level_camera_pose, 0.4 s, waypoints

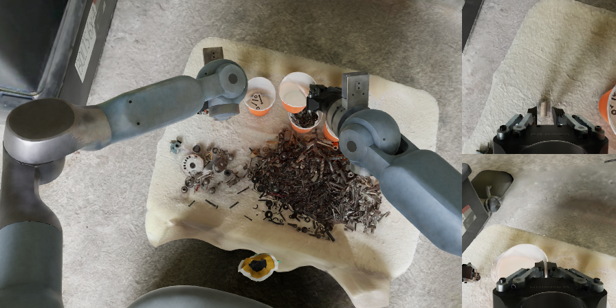R 171 1124 461, -19 76 62, 98 13 14, 5. L -44 1284 464, -9 98 18, 99 7 12, 24. Camera 1302, 0 96 27, 100 0 0
R543781365481576562598513514005 L489821366491598518599507512024

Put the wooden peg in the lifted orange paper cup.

R543781365481576562598513514000 L489821366491598518599507512017
